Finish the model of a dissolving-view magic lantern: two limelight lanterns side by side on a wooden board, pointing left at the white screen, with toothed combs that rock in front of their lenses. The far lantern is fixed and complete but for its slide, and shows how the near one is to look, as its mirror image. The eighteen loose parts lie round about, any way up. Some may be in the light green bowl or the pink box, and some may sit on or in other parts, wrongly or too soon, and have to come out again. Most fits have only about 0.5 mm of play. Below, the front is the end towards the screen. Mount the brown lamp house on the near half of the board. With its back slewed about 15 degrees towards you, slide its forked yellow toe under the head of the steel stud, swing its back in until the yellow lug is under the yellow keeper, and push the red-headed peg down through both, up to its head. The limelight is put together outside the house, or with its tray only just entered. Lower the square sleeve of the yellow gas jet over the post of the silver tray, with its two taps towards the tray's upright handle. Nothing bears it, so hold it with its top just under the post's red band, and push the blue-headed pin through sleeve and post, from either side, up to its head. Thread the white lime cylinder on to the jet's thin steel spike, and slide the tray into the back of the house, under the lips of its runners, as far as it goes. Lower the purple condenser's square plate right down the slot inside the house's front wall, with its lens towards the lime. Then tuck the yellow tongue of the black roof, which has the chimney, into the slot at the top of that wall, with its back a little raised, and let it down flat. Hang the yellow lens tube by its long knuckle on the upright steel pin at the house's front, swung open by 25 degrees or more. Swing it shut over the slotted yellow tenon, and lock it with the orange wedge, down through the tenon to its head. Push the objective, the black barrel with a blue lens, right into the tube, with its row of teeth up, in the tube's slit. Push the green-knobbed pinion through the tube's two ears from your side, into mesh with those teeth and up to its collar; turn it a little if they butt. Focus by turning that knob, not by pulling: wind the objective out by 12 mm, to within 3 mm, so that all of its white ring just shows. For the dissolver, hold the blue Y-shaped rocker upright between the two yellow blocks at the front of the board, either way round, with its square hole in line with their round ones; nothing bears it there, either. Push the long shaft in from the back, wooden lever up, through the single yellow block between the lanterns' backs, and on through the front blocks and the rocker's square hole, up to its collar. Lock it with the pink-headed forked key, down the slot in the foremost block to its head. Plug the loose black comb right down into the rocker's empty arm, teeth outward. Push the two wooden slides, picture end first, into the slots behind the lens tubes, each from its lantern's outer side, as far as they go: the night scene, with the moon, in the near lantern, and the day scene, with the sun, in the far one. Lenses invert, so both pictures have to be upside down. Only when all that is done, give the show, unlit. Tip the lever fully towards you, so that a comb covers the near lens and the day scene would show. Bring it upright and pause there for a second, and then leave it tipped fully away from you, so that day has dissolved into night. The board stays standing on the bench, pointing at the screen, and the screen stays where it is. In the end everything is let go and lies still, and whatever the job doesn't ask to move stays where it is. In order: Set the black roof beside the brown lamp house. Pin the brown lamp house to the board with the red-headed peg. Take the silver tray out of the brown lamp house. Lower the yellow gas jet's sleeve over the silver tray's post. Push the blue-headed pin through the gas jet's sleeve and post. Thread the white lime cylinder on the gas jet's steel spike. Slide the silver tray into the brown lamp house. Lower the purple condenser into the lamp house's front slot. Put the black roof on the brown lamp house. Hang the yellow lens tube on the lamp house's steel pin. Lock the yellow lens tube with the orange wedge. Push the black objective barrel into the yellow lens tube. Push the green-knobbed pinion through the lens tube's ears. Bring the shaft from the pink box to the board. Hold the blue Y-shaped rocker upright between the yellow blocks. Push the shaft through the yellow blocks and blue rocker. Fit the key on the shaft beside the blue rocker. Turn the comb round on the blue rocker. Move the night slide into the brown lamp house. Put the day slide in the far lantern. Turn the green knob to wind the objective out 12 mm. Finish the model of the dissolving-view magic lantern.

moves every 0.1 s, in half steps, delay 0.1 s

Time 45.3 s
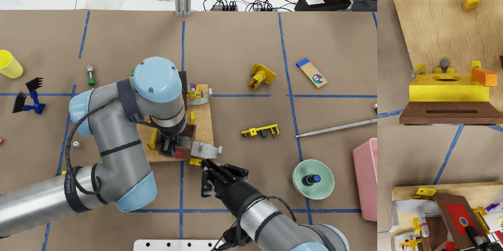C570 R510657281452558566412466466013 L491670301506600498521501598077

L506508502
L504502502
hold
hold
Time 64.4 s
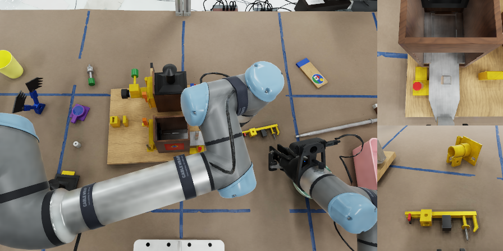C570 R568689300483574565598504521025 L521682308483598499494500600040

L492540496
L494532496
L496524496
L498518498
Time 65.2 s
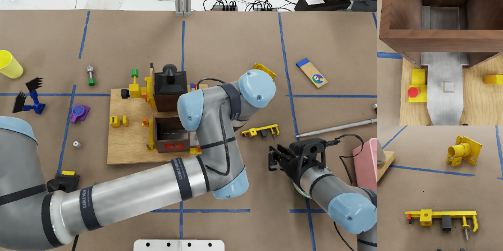C570 R568690300483574565598504521025 L520688308483598499494500600040

L500504496500500500460
L500504496
L500502498500500500474
L500502498498500500477
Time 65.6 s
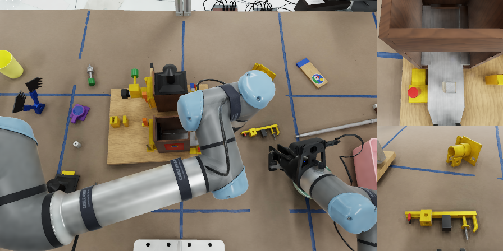C570 R568690300483574565598504522025 L520689308483598500494499600023

L500502498498500500477
L504502500500500500477
L508500500
L516500499
L524500501
L534500500
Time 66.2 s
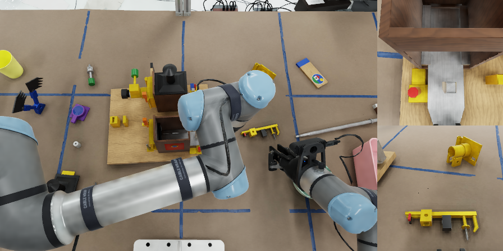C570 R568689300483574565598504522025 L520689308482598499494499600023

L544500501
L500500500500500500490
L500500500
L488500499
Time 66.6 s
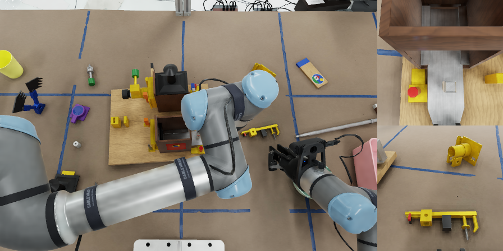C570 R568689300483574565598504522025 L521689308482598500494499600023

L478500499
L478500499
L480500499
L484500501
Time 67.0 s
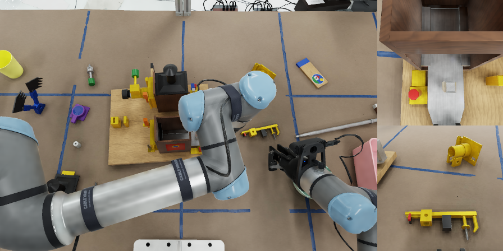C570 R568689300483574565598504522025 L520689308482598500494499600023

L488500503
L490500503
L492500504
L492500504
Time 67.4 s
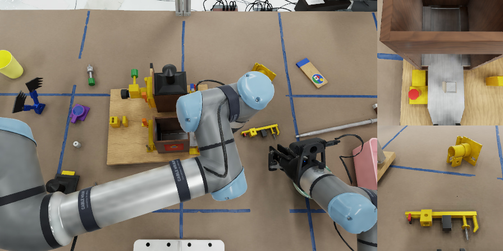C570 R568689300483574565598504522025 L519689308482598500494499600023

L492500504500500502514
L492500504500500502511
L492500504500500502511
L492500504500500502511
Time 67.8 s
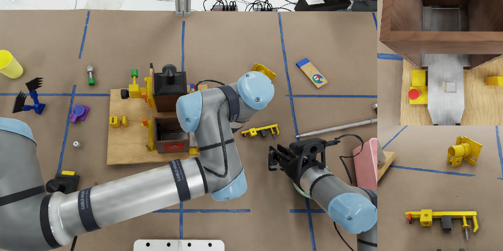C570 R568689300483574565598504522025 L519689308482598500494499600023

L496498504500500500506
L498498504
L498498504
L498496504
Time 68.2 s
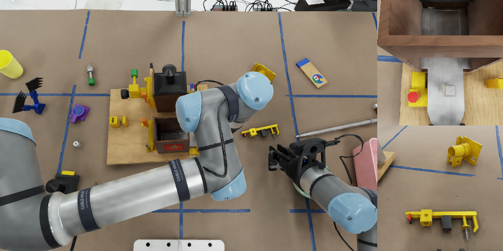C570 R568689300483574565598504522025 L518689308482598500494499600034

hold
hold
hold
hold
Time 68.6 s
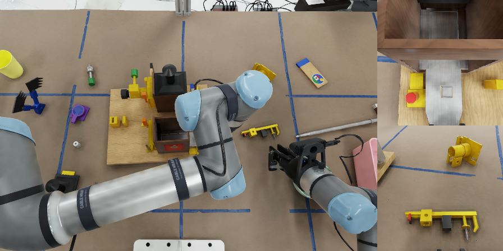C570 R568689300483574565598504522025 L518689308482598500494499600034

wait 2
L502502498
L504502496
L506502494
L508502494498500502500
L510502493
L510500493
L508500496500500500466
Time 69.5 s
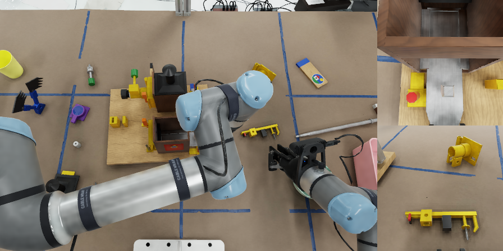C570 R568689300483574565598504522025 L518689308481598499494500600034

L506500496500500500466
L504500496500500500466
L504500498
L504500498500500500478
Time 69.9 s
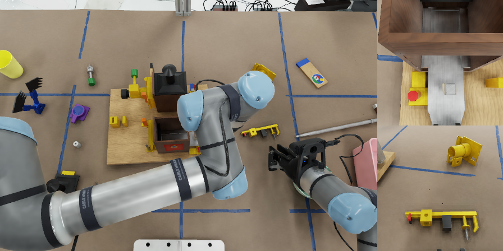C570 R568689300483574565598504522025 L519689308481598499494500600023

L504500498500500500478
L504500498500500500478
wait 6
L500498500500500498490
L502498500
L504498500
L504498500
L504500500
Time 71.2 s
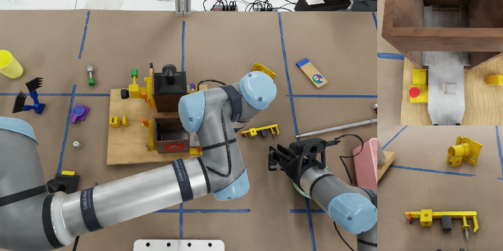C570 R568689300483574565598504522025 L520689307482598499494500600023

L506500500
L508500502
L512500501
L514500501
L514500501500500498490
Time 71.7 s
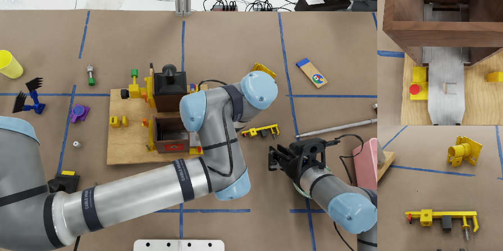C570 R568689300483574565598504522025 L521689307482598499494500600023

L514500501
L510500501
L506500502
hold
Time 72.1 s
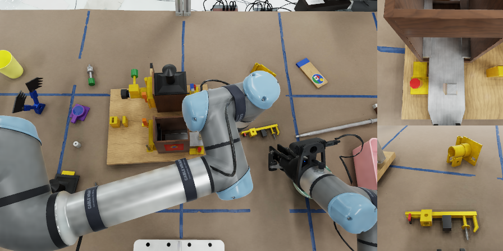C570 R568689300483574565598504522025 L522689307483598499494500600023

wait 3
L504500502
L508500502
L518500501
L524500503
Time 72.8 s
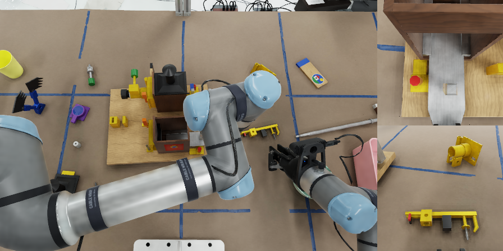C570 R568689300483574565598504522025 L523689308483599499494500600023

L530500502
L534498502
L536498502
L538498502
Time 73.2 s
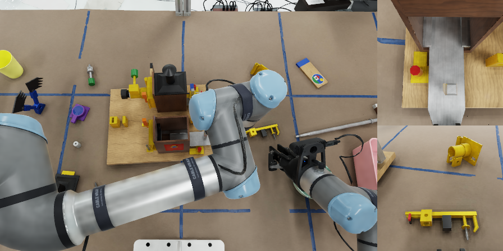C570 R568689300483574565598504522025 L527689308483599499494500600023

L538500502
L540500504
L540500504
L540500504
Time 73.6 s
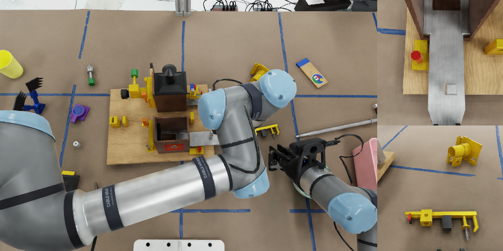C570 R568689300483574565598504522025 L531689308483599499494500600023

L538500502
L538500502
L538498502
L538498502
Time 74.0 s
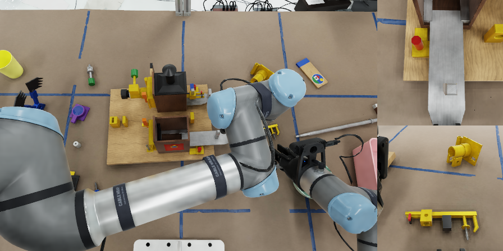C570 R568689300483574565598504522025 L535689308483599499494500600023

L540498504
L540500504
L540500504
L538500502
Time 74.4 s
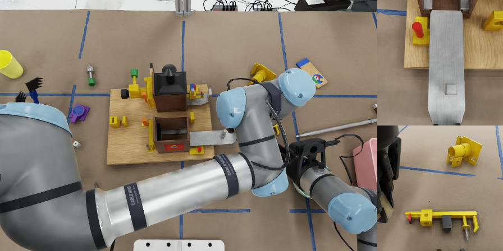C570 R568689300483574565598504522025 L541689309483599499494500600023

L528500502
L520500501
L510498501
L506500500
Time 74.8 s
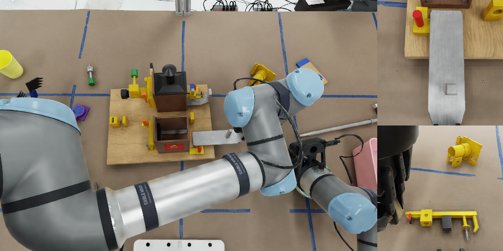C570 R568689300483574565598504522025 L545689309483599499494500600023

L502500500
hold
hold
hold
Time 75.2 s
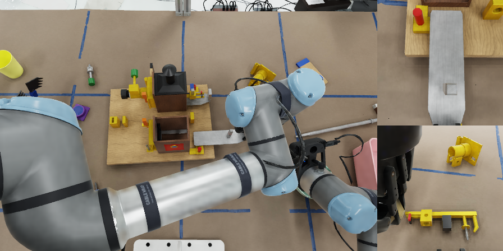C570 R568689300483574565598504522025 L545689309483599499494500600023

L506476502
L512454501
L514436499500498500490
L516424497
L484448467500478500490
L454476433500460498490
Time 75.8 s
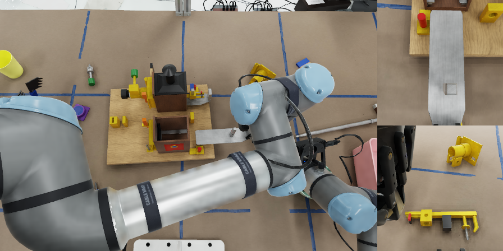C570 R568689300483574565598504522025 L547682308483598499493500600023

L422508401500442498490
L400532374500432500490
L388542363500424500490
L381548357500422502490
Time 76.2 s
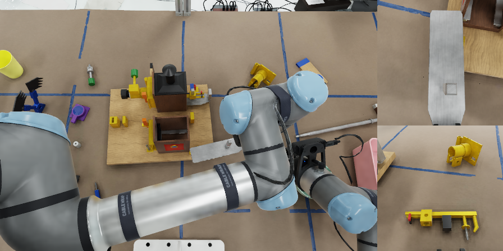C570 R568689300483574565598504522025 L540681298484599496473499596023

L383552359498424502490
L386554363498426502490
L412558395498444502490
L435560426498460502490
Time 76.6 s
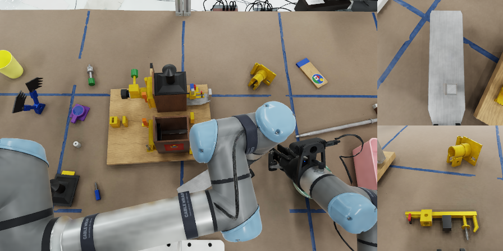C570 R568689300483574565598504522025 L528687283486599492447499585023

L459560454498476502490
L478558475500486500490
L487552487500492500490
L492548494
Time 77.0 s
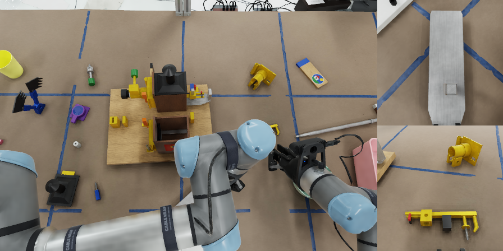C570 R568689300483574565598504522025 L521694275487598489434499575023

L492536498
L494524498
L494516498
L494510498
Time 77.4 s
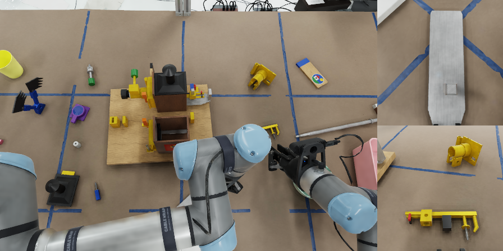C570 R568689300483574565598504522025 L521698274487599489433499574023

L494506500
L496504500
L496502500
hold
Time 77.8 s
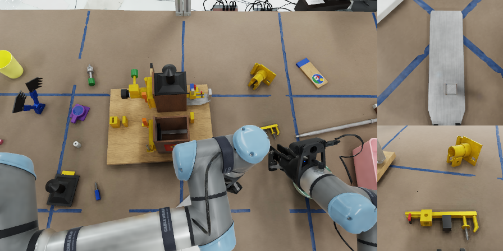C570 R568689300483574565598504522025 L521699274487599489433499574023

hold
hold
hold
L500498500500500500514
L500498500500500500514
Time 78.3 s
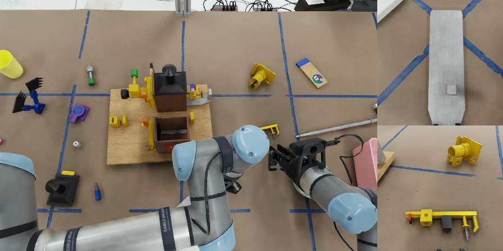C570 R568689300483574565598504522025 L520699274487598489433499574023

L500498500500500500514
L502498502500500500514
L502498502500502500509
hold
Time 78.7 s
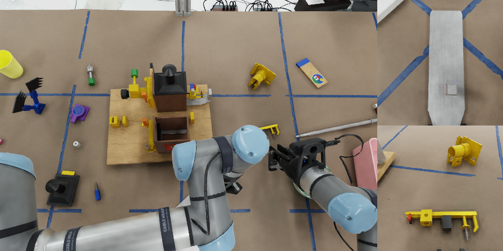C570 R568689300483574565598504522025 L520699274486598489433499574036

hold
hold
hold
hold
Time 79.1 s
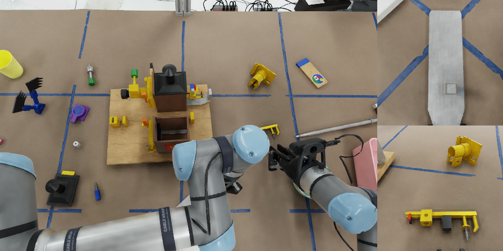C570 R568689300483574565598504522025 L520699274486598489433499575036

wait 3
R493508522 L502476502
R489518545 L506452506
R484526565 L508430508500502498500
R481532579 L511414509498504496500
R483534577 L505412514495528484500
R484534569502500500500 L497412516494550472500
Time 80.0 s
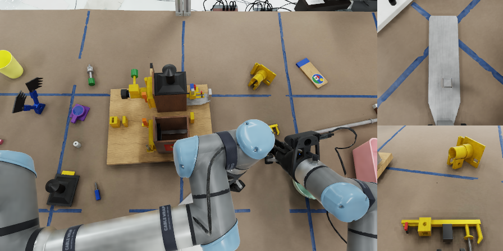C570 R567692306483574565598504521025 L521692275487598489434500575036

R485532557 L481422513494576462494
R489530545 L460436506495594458494
R492524533 L440450496501606458494
R493518522 L421462485506612460490
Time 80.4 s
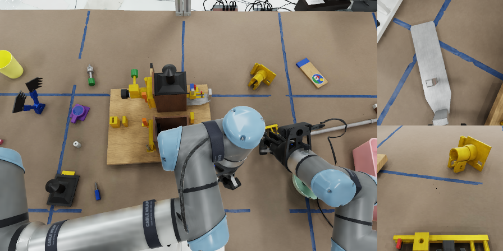C570 R565696313483574565598504521025 L520683277497599489458509590034

R495514516 L398476470512616465500
R497510512 L379486459518618471500
R498506508 L361498446523618479500
R498504504 L348506435527616486500
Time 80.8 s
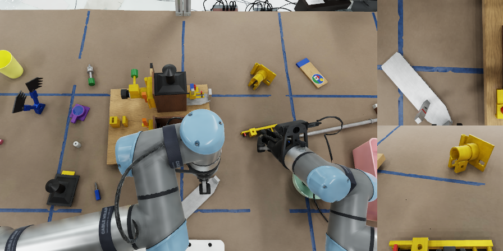C570 R564698315483574565598503521025 L508679274508599492505508600027

R498502502500500502475 L338514432530608494500
R498502502500500502475 L331518430530600502500
R498500502500500500475 L329522430531590510500
L327524430531582516500
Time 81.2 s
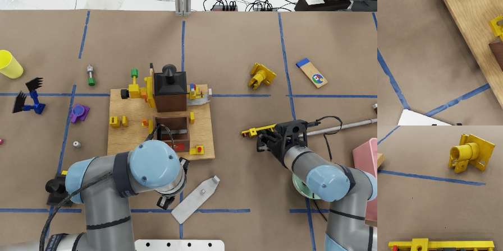C570 R564699316483574565598504522020 L489681267509600500549496587026

R500500500500500500484 L326522434533574522500
R502500500500500500484 L324522436534570526500
R502500500500500500484 L320516443536566532500
L318512447538562536500
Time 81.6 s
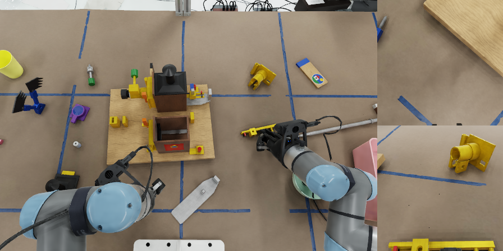C570 R564699316483574565598504521016 L468684259502599512575490565026

L317506451542560540500
L317502455549558543500
L344498463544548537500
L370496470540540532500
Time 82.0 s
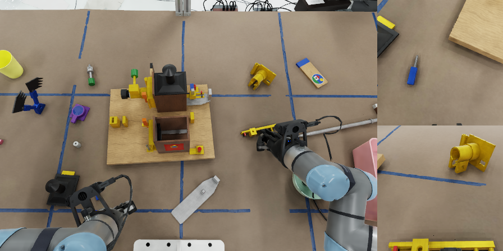C570 R564699316483574565598504521016 L446686253492595530590494543026

L415494481527528522500
L447496487517518513500
L471496492510510507500
L486498495504504504500
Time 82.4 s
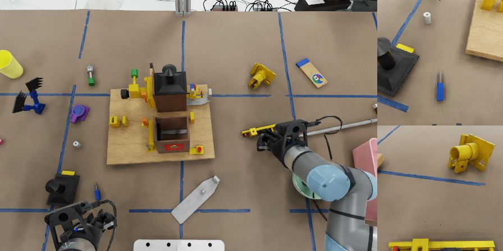C570 R564699316483574565598504521016 L434685250487589543595499531026

L494498496
L496498498
hold
hold
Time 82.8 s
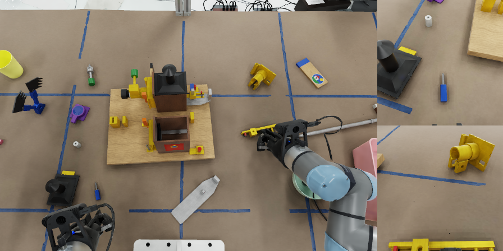C570 R564699316483574565598504521016 L433685250486588545596500529026

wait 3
R498474500 L495518518
R498448500 L490534537
R496426496498502504490 L483550555502500498500
R492412492498506506490 L480560567
R472408472492524527490 L480560565
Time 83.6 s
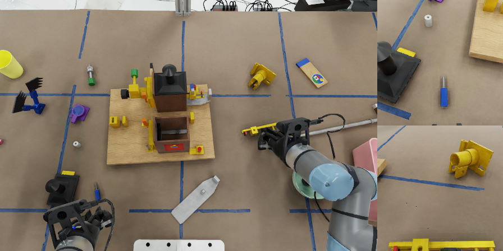C570 R564694316483574565598504521016 L432688253486588545596500529026

R451406453485542547490 L482558559
R432410436478558565490 L485552547
R419416421475568576490 L488548537
R411426413471578584490 L492536527
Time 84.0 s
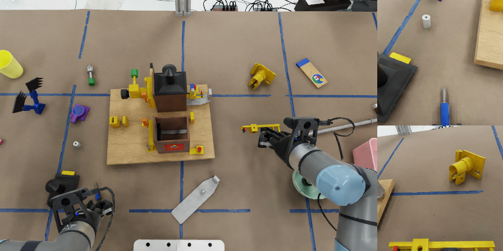C570 R559683311480574564598521506016 L430695260487588545596499529026

R404436408467584590490 L493528518
R400454406465586592490 L497520512
R400470404462586594490 L499514510
R398482404460586593490 L498510506
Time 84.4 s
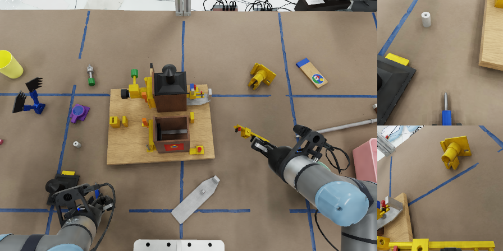C570 R548675301474574562580553471016 L429698263487588545596499529026

R398490404458586593490 L500506506
R398494406455586591490 L500504504500498500474
R398496406455584591490 L500502504500498500474
R398496406453584589490 L500502502500500500474
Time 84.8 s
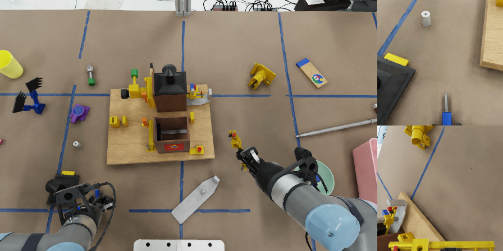C570 R537674291468573561544568441016 L429699263487588545596499529026

R398498404451584589490
R396498404447584589490 L500502502500500500488
R396502402445584587490 L500502500500500500489
R398502404443582586490 L500502500500500500489
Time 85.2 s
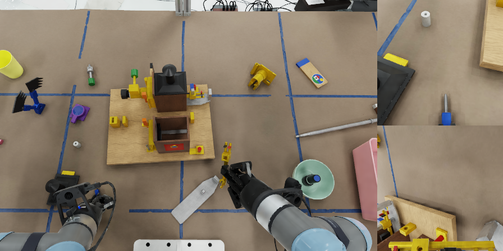C570 R523673278461571558488559420016 L429699264487588545595499530011

R400502406443580584490 L500502500500500500489
R404504410445578579490
R409506413447574577490
R428520432458558561490
